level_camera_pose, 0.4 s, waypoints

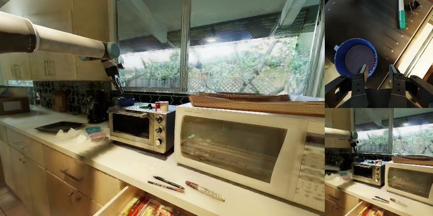R -267 42 891, 34 94 9, 11 5 -99, 40. Camera 394, 0 16 99, 100 -2 0
R433510473534594509511505401040

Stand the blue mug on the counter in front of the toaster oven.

R438525475534594508511505401040
